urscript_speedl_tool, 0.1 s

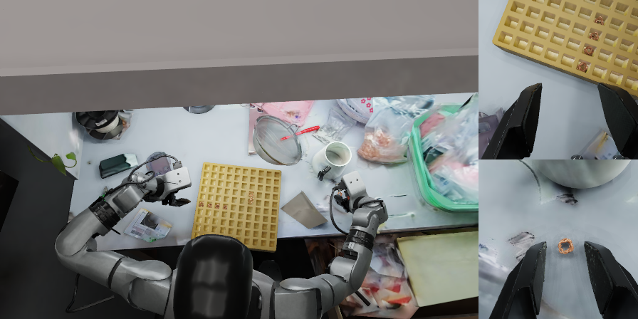R 319 1001 299, -23 83 52, 92 1 40, 33. L -134 921 280, 57 81 14, 25 -1 -97, 49. Camera 1015, 1 92 38, 100 -1 0

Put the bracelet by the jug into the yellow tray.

speedl(in_tool([0.000, 0.000, 0.000, 0.00, 0.00, 0.00]), a=5) # right
rq_move(149) # right
speedl(in_tool([0.000, 0.000, 0.000, 0.00, 0.00, 0.00]), a=5) # left
rq_move(98) # left
